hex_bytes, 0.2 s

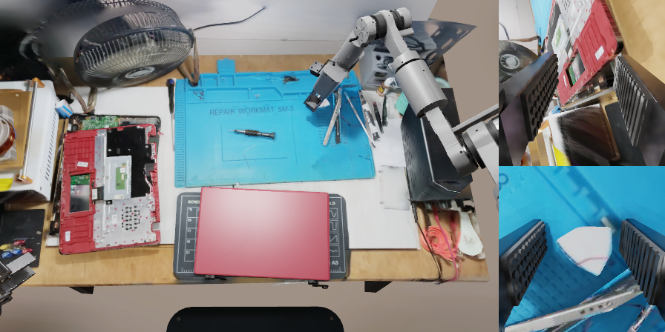R 168 1111 632, -14 98 11, 64 0 77, 50. L -445 1039 207, 56 48 67, -30 88 -37, 38. Camera 1130, 0 93 38, 100 0 0

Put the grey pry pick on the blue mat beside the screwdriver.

7F77F98118008008005B4800800800800800800819
